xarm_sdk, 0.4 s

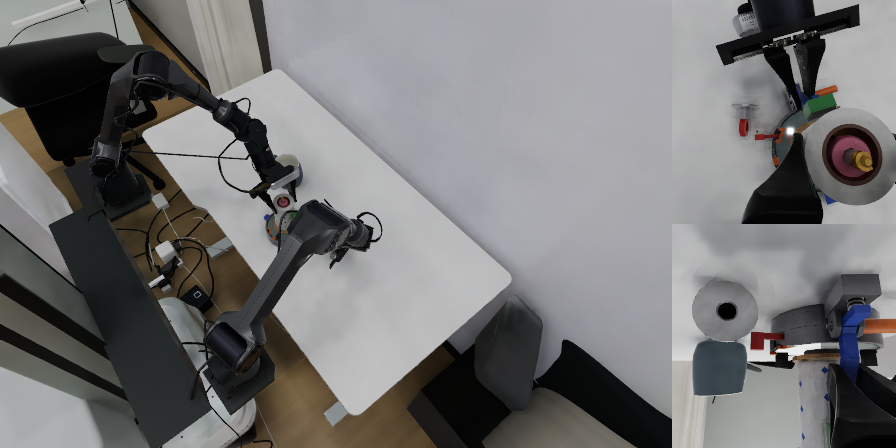R 335 -46 63, -25 79 -56, -95 -31 -1, 9. L 316 13 145, -1 -53 -85, -100 0 1, 58. Camera -2 -611 1095, 34 43 -84, 78 -62 0
right.set_servo_cartesian([334.9, -45.8, 63.1, -179.4, 55.9, -71.3])
right.set_gripper_position(81)
left.set_servo_cartesian([316.0, 12.9, 144.6, 179.3, -31.8, -89.6])
left.set_gripper_position(493)

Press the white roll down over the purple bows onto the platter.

right.set_servo_cartesian([335.1, -45.7, 63.1, -179.3, 55.9, -71.3])
right.set_gripper_position(0)
left.set_servo_cartesian([312.5, 19.5, 134.2, 179.2, -30.5, -90.0])
left.set_gripper_position(149)
